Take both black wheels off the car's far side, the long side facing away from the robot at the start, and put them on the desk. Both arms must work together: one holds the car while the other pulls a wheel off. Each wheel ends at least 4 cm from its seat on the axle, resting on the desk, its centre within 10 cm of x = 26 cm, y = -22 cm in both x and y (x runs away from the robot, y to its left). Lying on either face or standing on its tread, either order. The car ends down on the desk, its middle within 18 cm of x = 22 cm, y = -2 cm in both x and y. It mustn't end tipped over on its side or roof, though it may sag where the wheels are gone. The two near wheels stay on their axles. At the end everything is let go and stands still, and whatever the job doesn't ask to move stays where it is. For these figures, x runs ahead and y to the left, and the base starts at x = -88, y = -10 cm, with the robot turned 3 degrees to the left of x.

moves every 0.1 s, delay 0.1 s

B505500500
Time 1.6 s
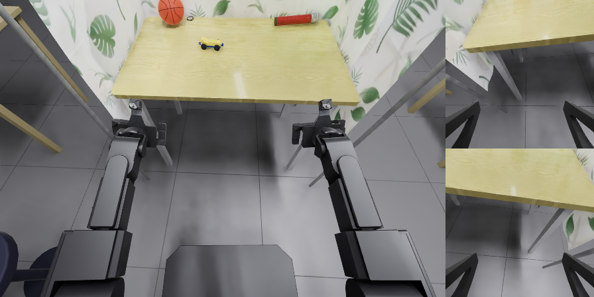C559 R571632349506554584599488501099e579608232 L436631349490554584598517501099e431607232

R500503499 L501502499 B510499500
R500502499 L501502499 B515499500
R500502499 L501502499 B519499500
R500502499 B520498500
R500502499 L501502499 B520498500
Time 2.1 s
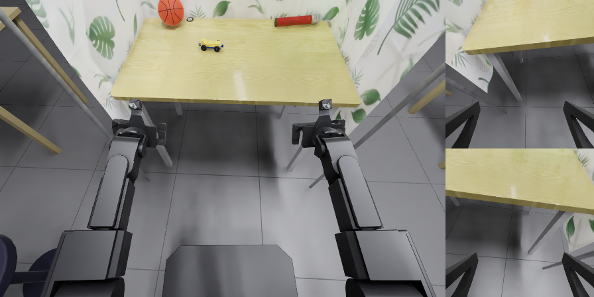C559 R574630351505554584599488502099e583607234 L439630351490554584598517501099e435606233

R500502499 B520497500
B520497500
B520497500
B520497500
B520497500
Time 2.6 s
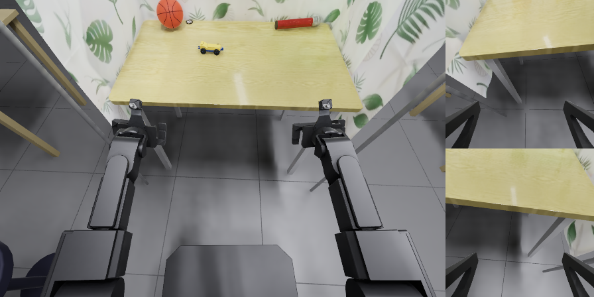C559 R573629350505554584599488502099e583606232 L439628349490554584598517501099e434605232

B520497500
B520497500
B520497500
B520497500
B520497500
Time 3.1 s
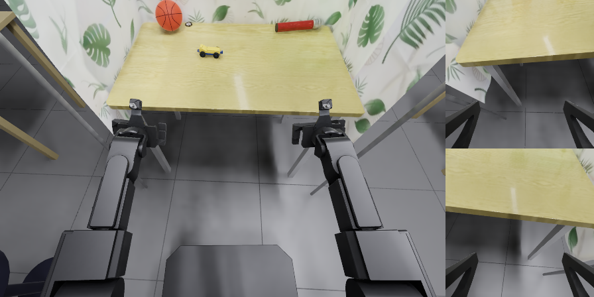C559 R569630353506554584599488501099e578607235 L435629353490554584598517500099e429606236

B520497500
B520497500
B520497500
B520497500
B520497500
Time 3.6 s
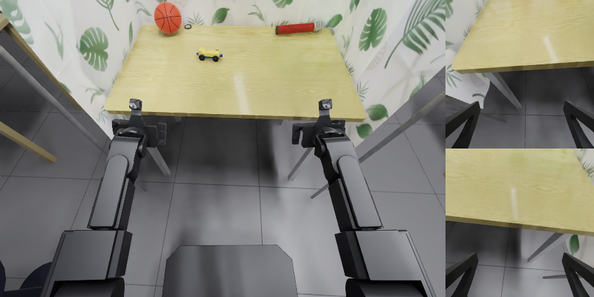C559 R573630351506554584599488500099e581606233 L439629352491554584598517500099e433606235

B520497500
B520497500
B520497500
B520497500
B520497500
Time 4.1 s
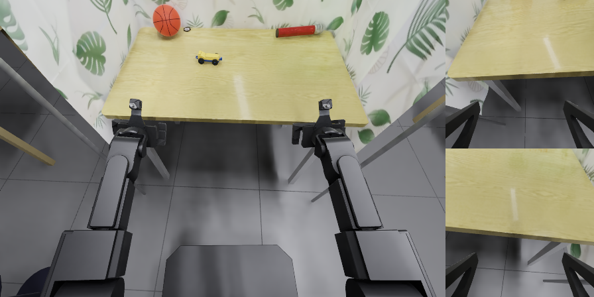C559 R574630351506554584599488501099e583606233 L440629351490554584598517501099e435605233

B520497500
B521497500
B521497500
B521497500
B520497500
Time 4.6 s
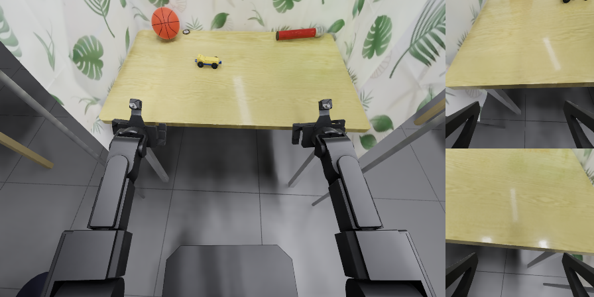C560 R569630351505554584599488502099e579607234 L435630351489554583598517501099e431606233

B520497500
B520497500
B520497500
B520497500
B520497500
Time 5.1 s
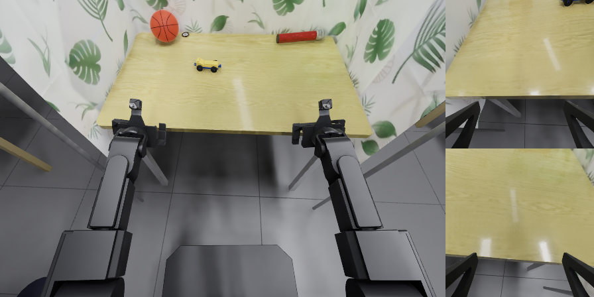C559 R572629353506554584599488501099e580606236 L438628353490554584598517501099e432605236

B520497500
B520497500
B520497500
B520497500
B520497500
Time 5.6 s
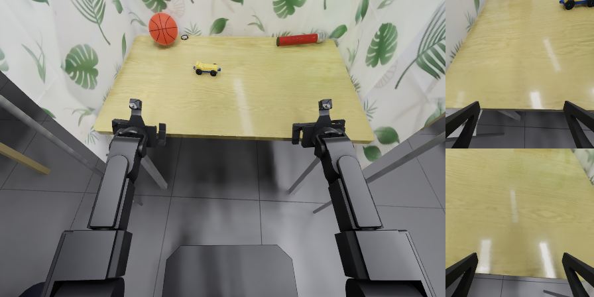C559 R570630349506554584599488501099e579607232 L436630350490554584598517500099e431606232

B520497500
B520497500
B520497500
B520497500
B520497500
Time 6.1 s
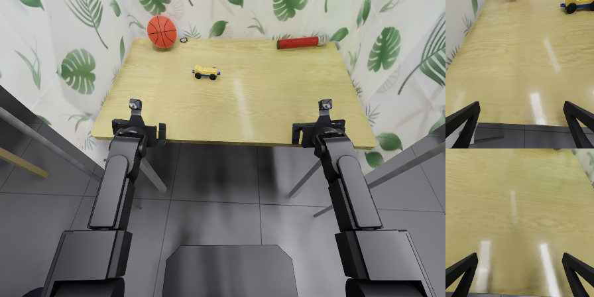C560 R570631350505554584599488502099e579607232 L436630349490554584598517501099e431607232

B520497500
B520497500
B520497500
B520497500
B520497500
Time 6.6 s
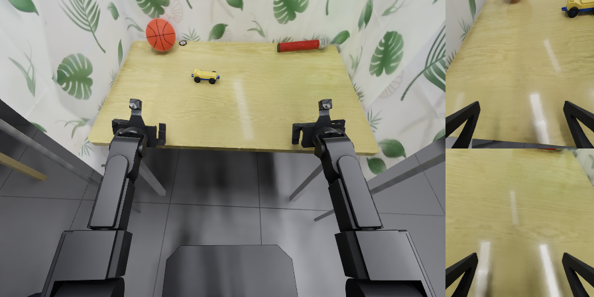C560 R569630351505554584599488501099e578607233 L435629351490554584598517501099e430606233

B520497500
B520497500
B520497500
B520497500
B520497500
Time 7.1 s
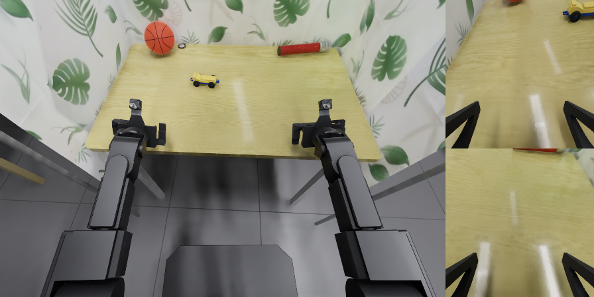C560 R573629351505554584599488502099e583605233 L439628349489554583598517502099e435605232

B520497500
B520497500
B520497500
B520497500
B520497500
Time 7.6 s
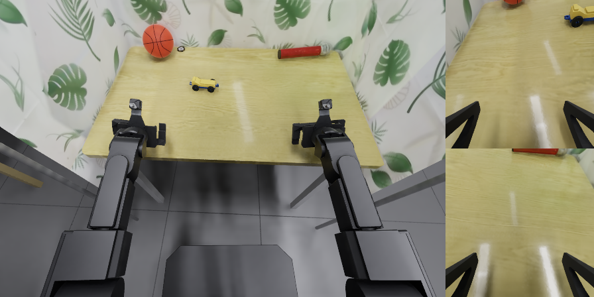C560 R573630349506554584599488501099e581606232 L439629350490554584598517500099e433605233

B520497500
B520497500
B520497500
B520497500
B521497500
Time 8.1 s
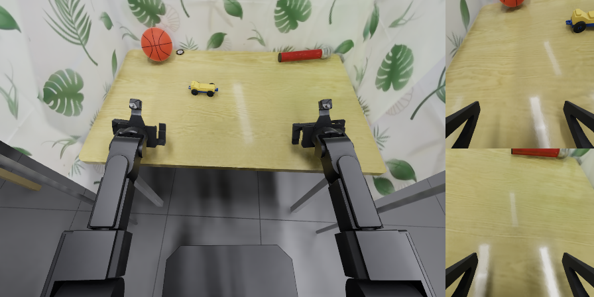C560 R572631348506554584599488501099e581608231 L438630348490554584598517500099e433607231

B520497500
B521497500
B520497500
B520497500
B520497500
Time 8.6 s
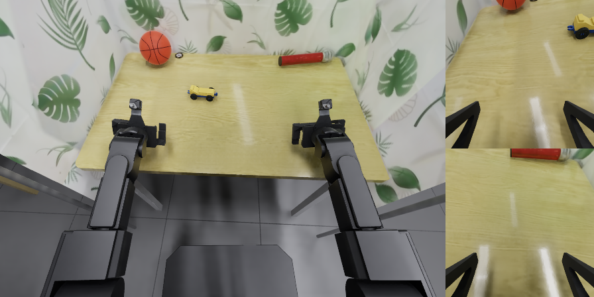C559 R570630350506554584599488501099e578606232 L436629351491554584598517500099e430606233

B520497500
B520497500
B520497500
B520497500
B520497500
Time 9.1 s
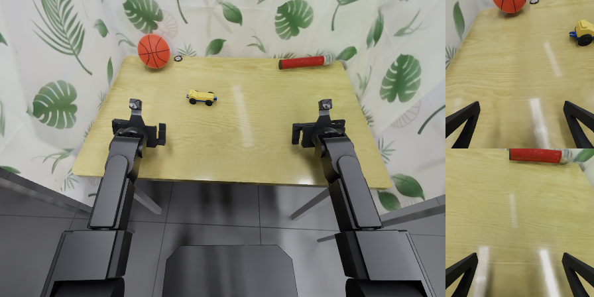C560 R571632349506554584599488501099e579608232 L436631350490554584598517500099e431608232

B520497500
B520497500
B520497500
B520497500
B520497500
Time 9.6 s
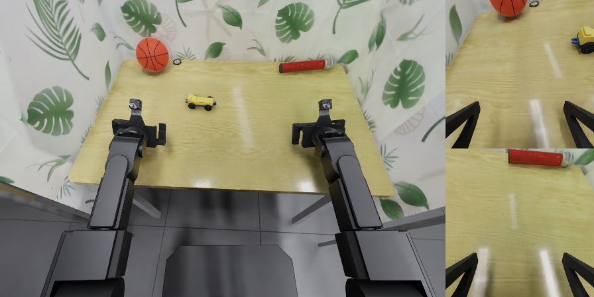C559 R570627349506554584599488500099e578604232 L436627351491554584598517500099e430603234

B520497500
B520497500
B520497500
B520497500
B520497500
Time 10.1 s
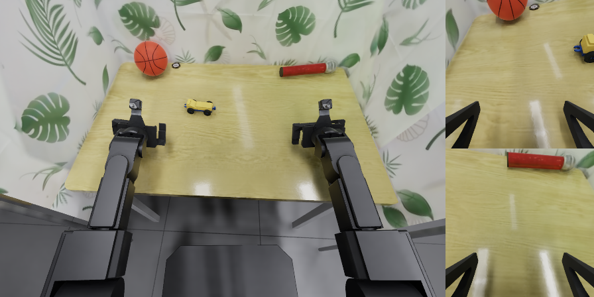C559 R574631353505554584599488501099e583608235 L440631352490554584598517501099e435607235

B520497500
B520497500
B521497500
B521497500
B521497500
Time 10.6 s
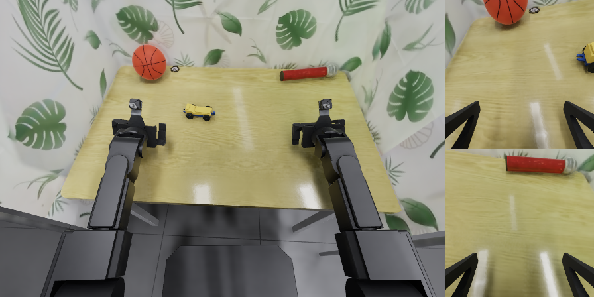C559 R569631350506554584599488501099e578607233 L435630351490554584598517500099e429606234

B520497500
B520497500
B520497500
B520497500
B520497500
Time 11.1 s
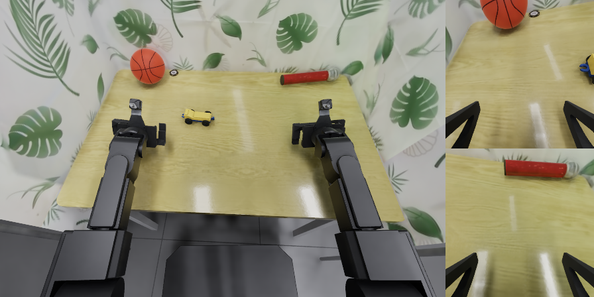C560 R568632347505554584599488501099e577609230 L434631347490554584598517501099e429608230

B520497500
B520497500
B520497500
B520497500
B520497500
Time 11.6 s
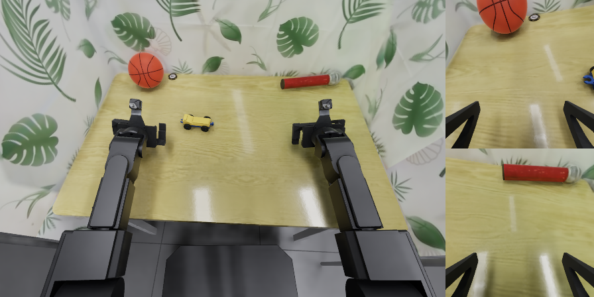C559 R569630351506554584599488501099e577606234 L435629352491554584598517500099e429606235

B520497500
B520497500
B520497500
B520497500
B520497500
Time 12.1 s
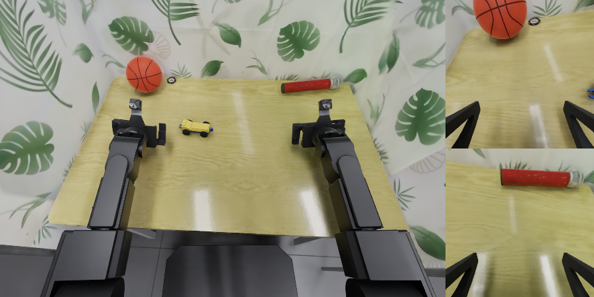C559 R574631351506554584599488501099e583607233 L440630351490554584598517500099e435607233

B520497500
B515497500
B510498500
B506498500
hold
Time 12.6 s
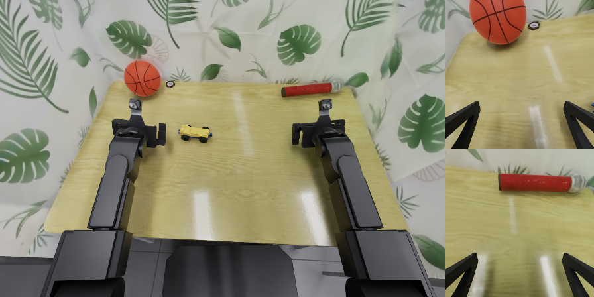C559 R572631351505554584599488502099e581607234 L438630351490554584598517501099e433606233

hold
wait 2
L502499500499502501500
L505498500497505502500
L509495500495510504495
L510491501494514506495
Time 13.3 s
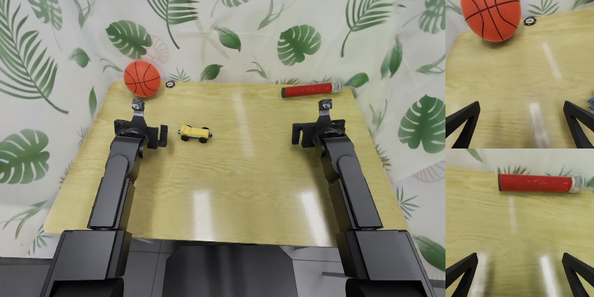C559 R572631351505554584599488502099e581607234 L441632349494560580598519493098e431605234

L511484505495516508492
L513480508496517508495
L515481507495517507492
L514483505494517507495
L514483505494517507493
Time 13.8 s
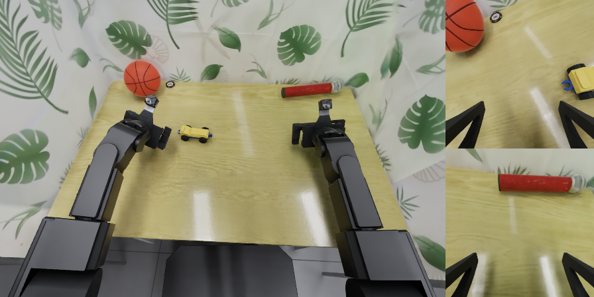C559 R572631351505554584599488502099e581607234 L448629349509571570588526461085e421601241

L513483505494517508495
L513484506495517507492
L513486506494516507495
L512489505493516508493
L512493504493517508500
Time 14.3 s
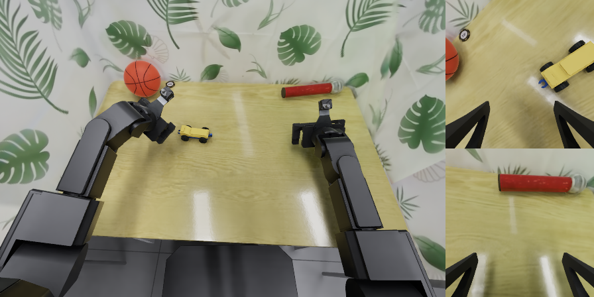C559 R572631351505554584599488502099e581607234 L456624349520581555568529433074e415594252

L511497504492516508493
L510501503492515508495
L511504504492516507500
L511506503491516507500
L510507504491515508500
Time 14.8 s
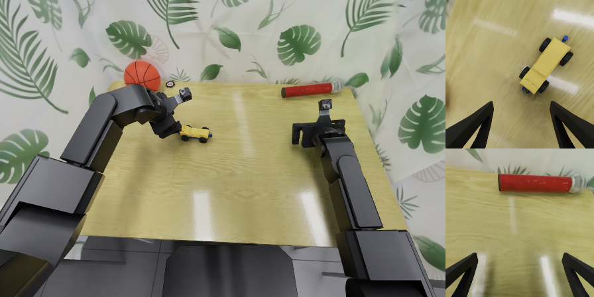C559 R572631351505554584599488502099e581607234 L464625348522591535541524412067e415587266

L513506504492516507500
L515506503491516507500
L519506502491516507500
L519505503492516506500
L517505502492514505500
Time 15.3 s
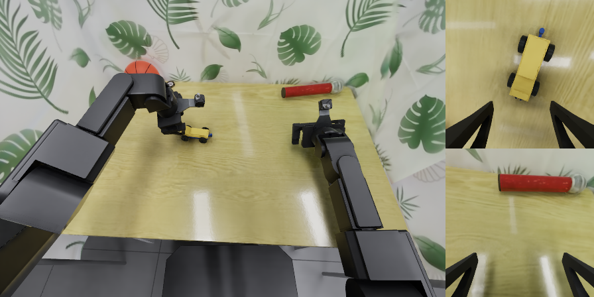C559 R572631351505554584599488502099e581607234 L469628348517597515510513401067e418580280

L511504503494509504500
L510503503496507503500
L509502502496508503500e508484519
L510501503496508503500e508481521
L508499504497508504500
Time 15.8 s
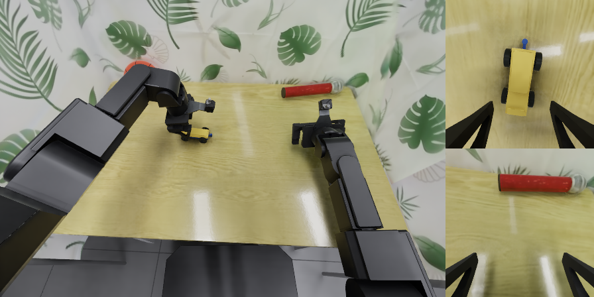C559 R572631351505554584599488502099e581607234 L473631348512599504495504400067e423574288

L508500503497506503500
L510502501497506502500
L507500502498504501500
L503497504e503491508
L502497503e500492506
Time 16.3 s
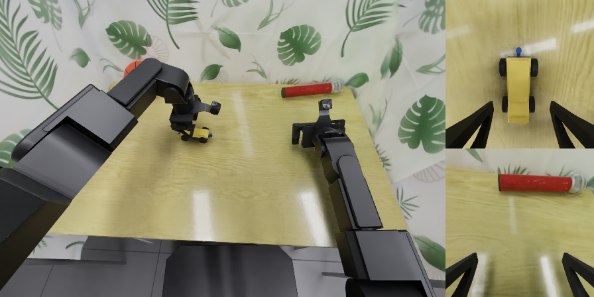C559 R572631351505554584599488502099e581607234 L476632348510600498487500401067e427570294

L500497503
L500496503
L499496504
L500496503
L500498502
